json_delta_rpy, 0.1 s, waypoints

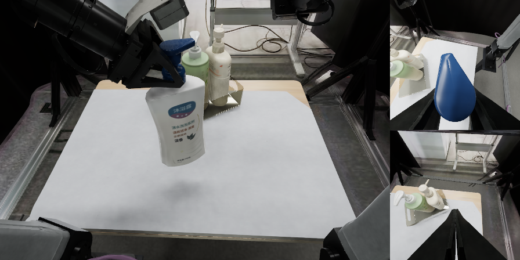R 463 -162 323, 75 11 -66, 14 -99 0, 0. L 226 52 330, 15 -72 -68, -97 -24 3, 36. Camera -77 -2 543, 66 5 -75, 4 -100 -3

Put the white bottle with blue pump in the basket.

{"right": {"position": {"x": -0.2, "y": 0.1, "z": 0.7}, "rotation": {"roll": -0.5, "pitch": 0.2, "yaw": 0.1}}, "left": {"position": {"x": 69.2, "y": 19.2, "z": -2.3}, "rotation": {"roll": 1.2, "pitch": -0.8, "yaw": 27.7}, "grip": 0.00}}
